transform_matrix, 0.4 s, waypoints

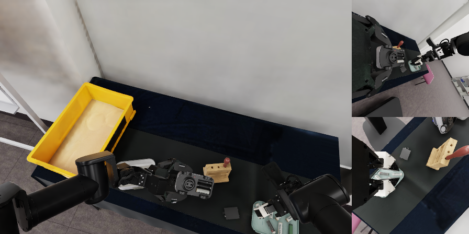R 496 -234 25, 11 9 -99, 69 -72 1, 29. L 453 56 193, 31 -78 -55, -90 -5 -43, 76. Camera 179 20 1058, 51 17 -84, 31 -95 0
right matrix: 0.716 0.690 0.106 0.496 0.684 -0.724 0.093 -0.234 0.140 0.006 -0.990 0.025; gripper: 0.029
left matrix: -0.313 -0.899 0.305 0.453 -0.625 -0.047 -0.779 0.056 0.715 -0.435 -0.548 0.193; gripper: 0.076

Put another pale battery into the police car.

right matrix: 0.716 0.690 0.104 0.494 0.684 -0.724 0.093 -0.234 0.140 0.005 -0.990 0.020; gripper: 0.000
left matrix: -0.313 -0.899 0.305 0.453 -0.624 -0.047 -0.780 0.056 0.716 -0.435 -0.547 0.193; gripper: 0.036
